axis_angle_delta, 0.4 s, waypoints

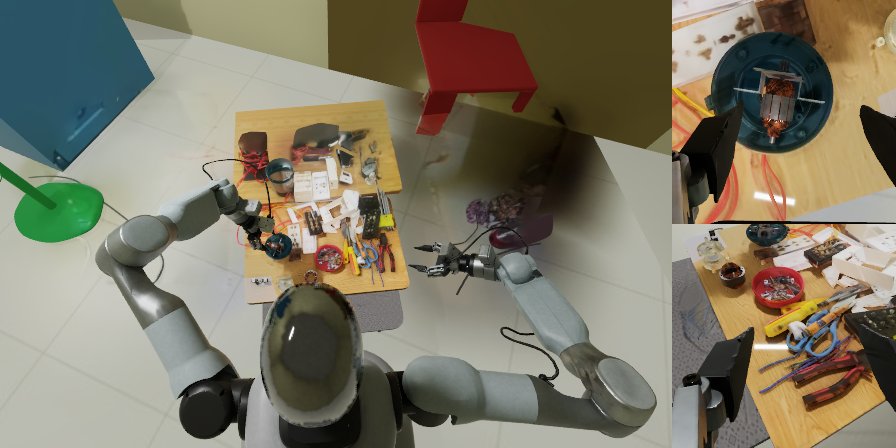R 393 -297 221, 37 81 -47, 91 -42 -1, 62. L 519 183 102, -10 -35 -93, -97 25 2, 70. Camera -19 -21 1247, 47 -3 -88, -4 -100 1

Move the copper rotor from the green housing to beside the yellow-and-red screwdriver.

right position: 0.1 0.0 0.0; gripper: 6.2
left position: 1.4 0.4 0.2; rotation: -0.13 -0.09 -0.99 6.2; gripper: 7.0
